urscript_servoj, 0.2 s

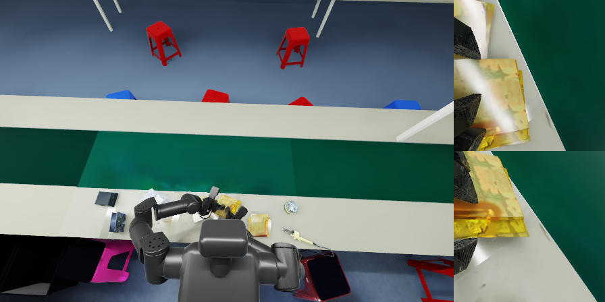R joints 1 -24 65 -99 -72 -22 -62, 282 -51 60, 54 -2 -84, -50 -81 -30, 49. L joints -43 41 -89 -99 90 25 36, 324 41 60, 27 -33 -90, -45 -87 19, 49. Camera 70 -18 1469, 43 2 -90, 4 -100 0
servoj([0.0199, -0.4175, 1.1282, -1.7277, -1.2641, -0.3767, -1.0852]) # right
rq_move(124) # right
servoj([-0.7447, 0.7163, -1.5600, -1.7323, 1.5770, 0.4439, 0.6198]) # left
rq_move(123) # left

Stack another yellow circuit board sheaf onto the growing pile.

servoj([0.0387, -0.5043, 1.1316, -1.7951, -1.2821, -0.3646, -1.0441]) # right
rq_move(128) # right
servoj([-0.7126, 0.6649, -1.5538, -1.7492, 1.5965, 0.4074, 0.6761]) # left
rq_move(128) # left
